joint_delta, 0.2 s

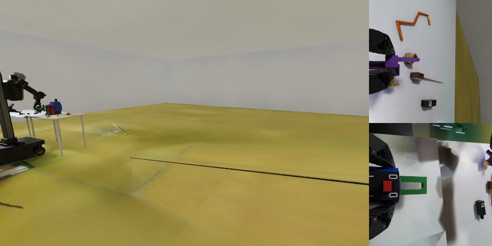R joints -47 -26 72 -116 -34 70 17, 326 83 115, 7 49 -87, 99 -10 2, 62. L joints 49 33 1 -88 39 -30 17, 233 517 37, 85 35 -40, 34 -93 -10, 22. Camera -1644 -3842 562, 90 38 -21, 39 -92 0

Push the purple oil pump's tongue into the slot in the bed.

R487497511504474492482459 L534515516453509508514478
